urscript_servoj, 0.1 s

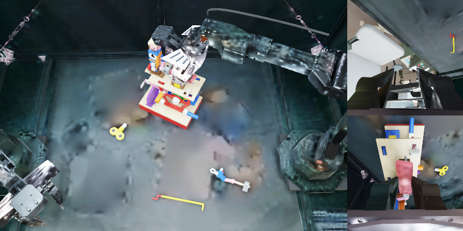R joints -26 8 -7 -1 73 4, 195 -61 225, 13 23 -96, -88 48 -1, 19. L joints -41 -35 40 0 46 -2, -193 243 240, -42 -47 -78, 77 -64 -2, 40. Camera -313 -21 961, 45 -1 -89, -1 -100 1
servoj([-0.4555, 0.1451, -0.1193, -0.0106, 1.2712, 0.0635]) # right
rq_move(168) # right
servoj([-0.7164, -0.6141, 0.7063, -0.0039, 0.7952, -0.0323]) # left
rq_move(72) # left

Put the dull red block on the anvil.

servoj([-0.4545, 0.1535, -0.1077, -0.0109, 1.2510, 0.0649]) # right
rq_move(255) # right
rq_move(74) # left
